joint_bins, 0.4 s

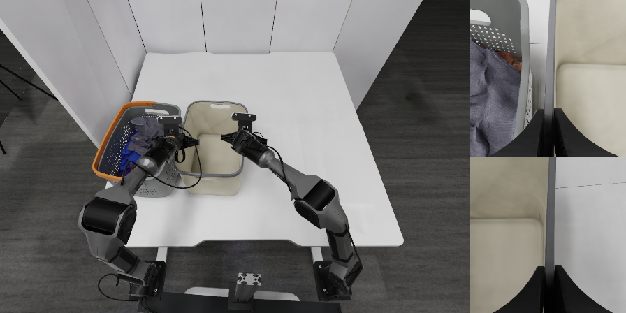R joints 44 123 -111 -38 59 64, 463 -17 200, 64 -5 -76, -11 -99 -2, 6. L joints -13 96 -67 20 23 -29, 460 225 205, 72 -4 -70, -5 -100 1, 6. Camera -107 22 953, 54 0 -84, 0 -100 0

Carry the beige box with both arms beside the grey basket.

127 127 130 128 125 130 0 127 125 132 133 127 119 0
